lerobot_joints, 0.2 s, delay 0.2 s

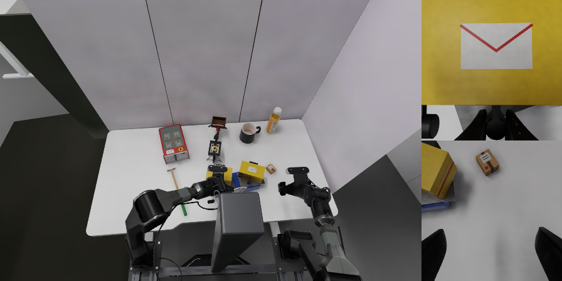R joints -8 52 -30 6 44 -14, 212 -324 178, 52 2 -86, 3 -100 -1, 82. L joints -62 108 -72 22 47 -64, 245 -16 107, 33 -8 -94, -19 -98 2, 16. Camera -127 34 1072, 55 -3 -84, -5 -100 0
{"right_j1.pos": -7.8, "right_j2.pos": 51.9, "right_j3.pos": -30.5, "right_j4.pos": 5.9, "right_j5.pos": 43.7, "right_j6.pos": -13.8, "right_grip.pos": 82, "left_j1.pos": -62.5, "left_j2.pos": 108.0, "left_j3.pos": -71.8, "left_j4.pos": 22.2, "left_j5.pos": 46.9, "left_j6.pos": -63.8, "left_grip.pos": 16}

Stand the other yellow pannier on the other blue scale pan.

{"right_j1.pos": -7.8, "right_j2.pos": 51.9, "right_j3.pos": -30.5, "right_j4.pos": 5.9, "right_j5.pos": 43.7, "right_j6.pos": -13.8, "right_grip.pos": 83, "left_j1.pos": -62.5, "left_j2.pos": 110.7, "left_j3.pos": -69.7, "left_j4.pos": 23.9, "left_j5.pos": 44.0, "left_j6.pos": -65.8, "left_grip.pos": 0}
